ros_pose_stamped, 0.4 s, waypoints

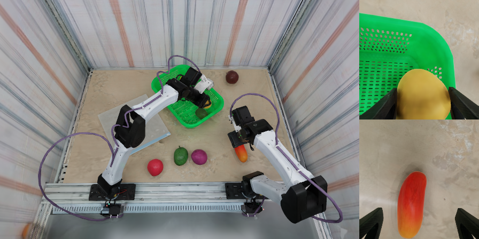R 215 -280 118, 33 -16 -93, 28 -92 26, 71. L 400 -127 143, 20 -63 -75, -77 -58 28, 51. Camera -165 3 956, 49 0 -87, -1 -100 0
right_pose: {position: {x: 0.2152, y: -0.2797, z: 0.1182}, orientation: {x: 0.969, y: 0.163, z: 0.151, w: 0.110}}
right_gripper: {position: 0.0708}
left_pose: {position: {x: 0.4001, y: -0.1272, z: 0.1429}, orientation: {x: 0.858, y: -0.375, z: 0.232, w: 0.263}}
left_gripper: {position: 0.0505}

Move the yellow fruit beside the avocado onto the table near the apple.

right_pose: {position: {x: 0.2357, y: -0.2593, z: 0.1340}, orientation: {x: 0.968, y: 0.197, z: 0.129, w: 0.093}}
right_gripper: {position: 0.0756}
left_pose: {position: {x: 0.3683, y: -0.0864, z: 0.1981}, orientation: {x: 0.855, y: -0.335, z: 0.286, w: 0.273}}
left_gripper: {position: 0.0465}
